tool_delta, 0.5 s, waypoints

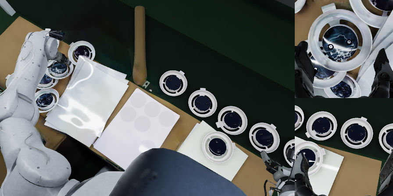R 498 824 33, 24 59 77, 95 1 -31, 121. L -449 965 512, -13 97 23, 96 18 -22, 98. Camera 1064, 0 95 31, 100 0 0

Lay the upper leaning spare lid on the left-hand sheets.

L471491564497498496499
